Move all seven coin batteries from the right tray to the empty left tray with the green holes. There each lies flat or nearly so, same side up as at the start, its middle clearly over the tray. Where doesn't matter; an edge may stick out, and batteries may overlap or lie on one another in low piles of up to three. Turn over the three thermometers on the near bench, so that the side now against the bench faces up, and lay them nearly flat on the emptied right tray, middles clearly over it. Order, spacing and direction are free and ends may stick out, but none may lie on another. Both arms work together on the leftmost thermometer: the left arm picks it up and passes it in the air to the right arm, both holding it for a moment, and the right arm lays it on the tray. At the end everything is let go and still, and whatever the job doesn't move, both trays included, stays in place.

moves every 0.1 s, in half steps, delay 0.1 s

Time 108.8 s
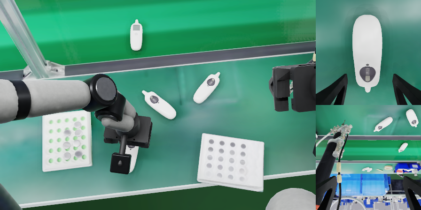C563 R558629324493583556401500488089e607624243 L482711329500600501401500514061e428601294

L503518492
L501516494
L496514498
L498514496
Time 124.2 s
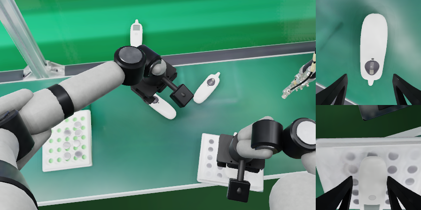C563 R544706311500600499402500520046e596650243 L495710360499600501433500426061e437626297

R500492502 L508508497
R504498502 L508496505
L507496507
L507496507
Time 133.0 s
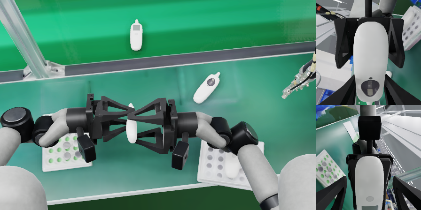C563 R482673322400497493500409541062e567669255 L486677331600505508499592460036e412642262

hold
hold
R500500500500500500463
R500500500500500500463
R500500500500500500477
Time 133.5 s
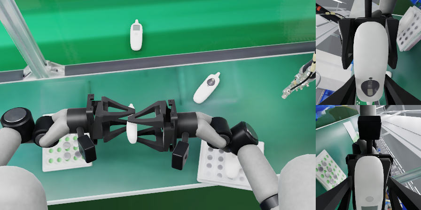C563 R482674322400497493500409541036e567669255 L486677331600505508499592460036e412642262

R500498500500500500490
R500498500500500500490
R500498500500500500490
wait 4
L500500502500500498527
L498500502500500498527
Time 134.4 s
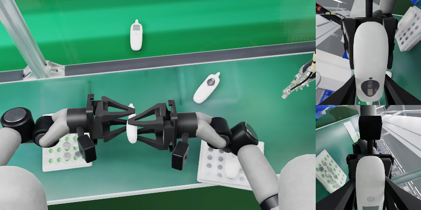C563 R482674321400497493500409541036e567669255 L486676331600504508499592461043e412642262

L500500502500500500519
L496502502
L498502502
hold
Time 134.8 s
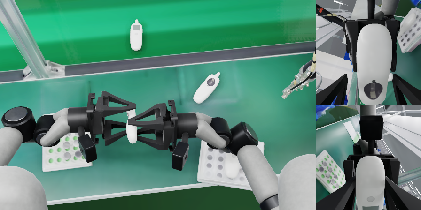C563 R482674321400497493500409541036e569668255 L486676331600503507500592461061e412642262

hold
R530502501501500488490 L468502499505502507500
R560506502502498478490 L440502498511504513500
R550510505502500482490 L450502501507502511500
R547522497502500480490 L478504500507504511500
R554522484504498478490 L494504499513508513500
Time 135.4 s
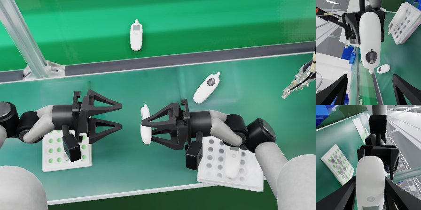C563 R491675320401509492489408539036e577665254 L478677331599512506491594466061e410640262

R574532484503500474490 L491502505516508516500
R548524487500500482490 L500496502511508509500
R546522485500498484490 L510498505511508509500
R558524484502498480490 L513504509514508516500
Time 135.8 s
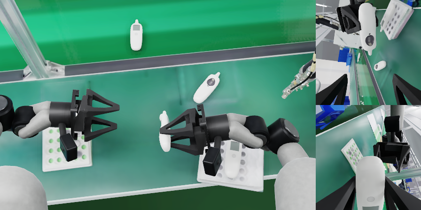C563 R502679318403522491476410537036e585660251 L477678332598520503482595474061e411640263

R574532484503500474490 L517502514516510518500
R546520483502498482490 L513500511513508511500
R546520485502496482490 L522502518513506513500
R560522486505496476490 L532508520516510518500e509492525
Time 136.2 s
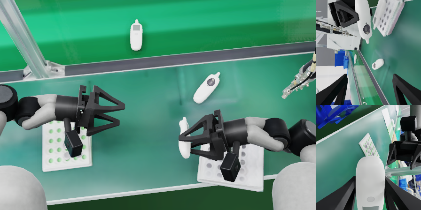C563 R513684315407536491463414536036e592654249 L479680334595530500471594483061e412640266

R567524491505498472490 L538506522518510518500e511490529
R556520488503496470490 L545502531520510518500
R551518489504496464490 L553510534524512525500
R553518498504498460490 L560512537525514525500
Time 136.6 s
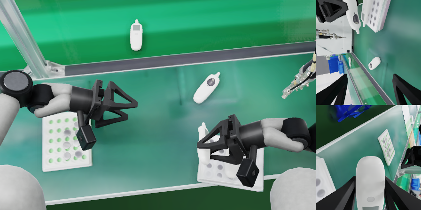C563 R525688314418556492444423531036e598648246 L487683339589545498455589498061e416640271

R551518497504498460490e521472490 L558510536525514525500
R553520498504498458490e515478492 L558512536525512527500e526488543
R552516502504498460490 L558514536525512527500e528482543
R552514502504496460490 L552510540527512527500
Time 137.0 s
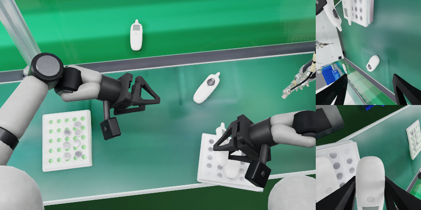C563 R536692314438578493424441527036e602642245 L499687344579561498440578517061e422640279

R554514502504496460490 L550512544527510527500
R552514504504498462490 L554516538523512527500
R554516504504498460490e503496494 L556516538523512527500
R554516504506498460490e501498494 L556512540525512527500
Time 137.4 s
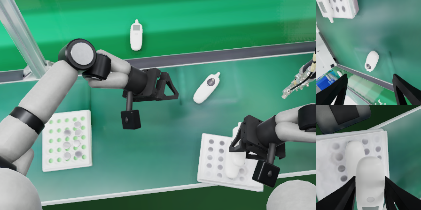C563 R547695314462592494409465523036e604639245 L508691352566575504428560535061e430639287

R553512508508498461490 L556510538525512527500
R550522505506498458490 L556512538525512527500e550478540
R542530502504498458490 L556512540525512527500e554474540
R526548503503498468490 L550508542525510525500
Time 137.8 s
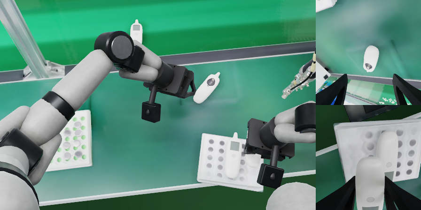C563 R557699315490599499403490521036e605637245 L519695359550585512422539550061e441637294

R512562499502498478490 L548504537524508523500
R508546505503498488490 L538506524516508516500
R505514513505500494490 L532512522516508518500
R505502509 L528516521518508518500
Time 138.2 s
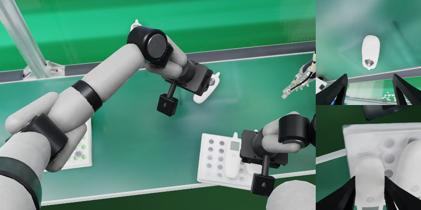C563 R558708314500600499402500519036e606637247 L526698364539590522421520558061e450633299

R506500505 L528516517514508516500e534462522
R506500505 L519514512511506511500e524460521
R505500507 L506508515511504509500
R505500507 L507508509510502505500
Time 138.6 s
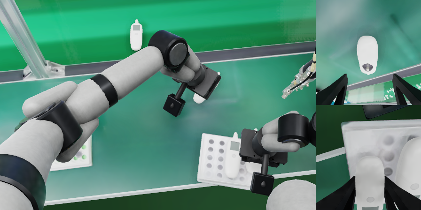C563 R558708315500600499402500520036e606636247 L529702367531591528422507562061e455628302

R506500503 L506514503506502505500
L504514502504502504500e513474509
L504512502504502504500e513470511
L503502506506502505500
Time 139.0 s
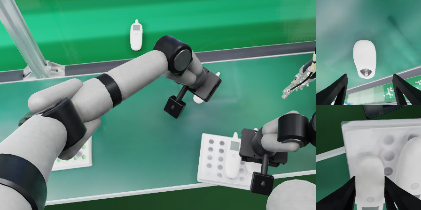C563 R558708315500600500402500520036e606636248 L529706366527592529423502564061e457627303

L509496509506502501500
L508506501504502502500
L502506502e510486505
Le506484505
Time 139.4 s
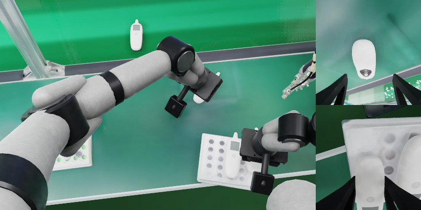C563 R558708315500600500402500520036e606636248 L530707367526591531424500565061e459625303

L502494504
L505492507
L506496503
L506496503
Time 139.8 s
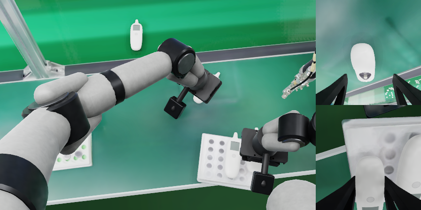C563 R558708315501600500402501520036e606636248 L530707367526591532424499565061e459623304

L504498500
hold
hold
hold
R500500500500500500514
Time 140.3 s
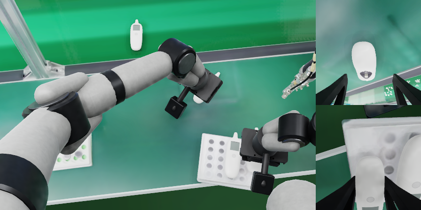C563 R558708315501600500402501520036e606636248 L530707367526591532424500565061e459623304

R500500500500500500512
R500500500500500500508
hold
hold
